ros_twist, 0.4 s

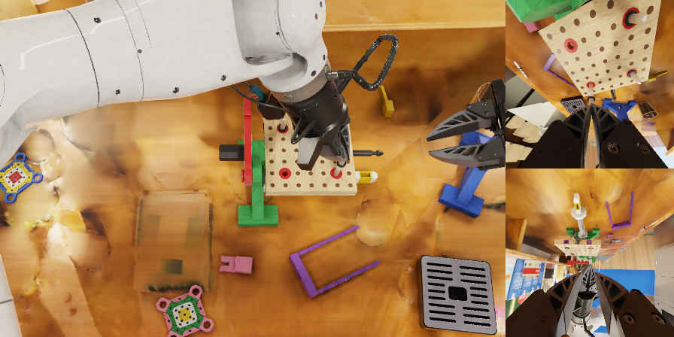R 380 -229 225, 4 89 -45, -100 3 -2, 21. L 381 -100 193, -19 -43 -88, 93 -37 -2, 7. Camera 94 39 784, 42 -1 -91, -4 -100 0

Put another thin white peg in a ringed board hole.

right_twist: {linear: {x: 0.000, y: 0.000, z: 0.000}, angular: {x: 0.00, y: 0.00, z: 0.00}}
right_gripper: {position: 0.022}
left_twist: {linear: {x: 0.000, y: 0.000, z: -0.018}, angular: {x: 0.00, y: 0.00, z: 0.00}}
left_gripper: {position: 0.002}
